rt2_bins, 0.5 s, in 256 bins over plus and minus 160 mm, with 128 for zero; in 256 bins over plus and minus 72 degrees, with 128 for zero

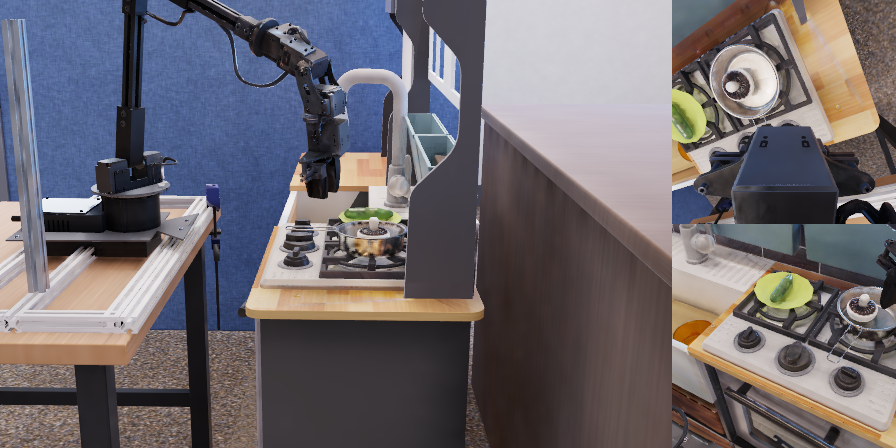R 290 -121 117, 7 17 -98, -41 -89 -18, 23. Camera 356 -1146 342, -5 96 -26, 100 5 0

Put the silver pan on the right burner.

0 120 127 126 128 128 128 144
